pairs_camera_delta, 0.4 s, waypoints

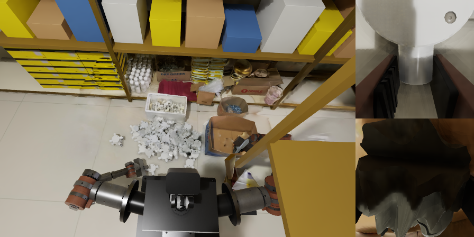R 540 260 1650, -12 42 90, 82 55 -15, 72. L -272 433 1557, 26 38 89, 31 84 -45, 24. Camera 1607, 2 -47 -88

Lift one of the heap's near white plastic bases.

R: position x=+0 y=-5 z=-10 rotation rx=-0.3 ry=+0.9 rz=-0.2 | L: position x=+1 y=-4 z=-7 rotation rx=-0.1 ry=+0.0 rz=+0.1 grip=-24
